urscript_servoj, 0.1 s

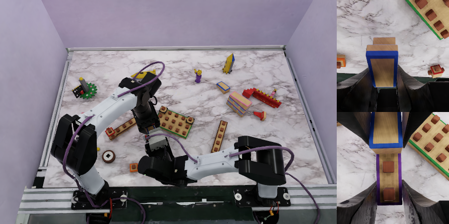R joints 83 108 60 -1 56 36, 183 86 64, 87 26 -42, 33 -94 11, 31. L joints -33 96 76 -64 5 -52, 234 108 102, 4 -13 -99, 33 -93 14, 31. Camera -166 52 944, 50 -1 -87, -1 -100 0
servoj([1.4401, 1.8770, 1.0421, -0.0093, 0.9761, 0.6340]) # right
rq_move(162) # right
servoj([-0.5832, 1.6694, 1.3214, -1.1123, 0.0796, -0.9048]) # left
rq_move(163) # left

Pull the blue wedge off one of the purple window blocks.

servoj([1.4396, 1.8672, 1.0647, 0.0202, 0.9838, 0.6816]) # right
rq_move(255) # right
servoj([-0.5818, 1.7080, 1.3079, -1.1198, 0.0377, -0.8926]) # left
rq_move(255) # left
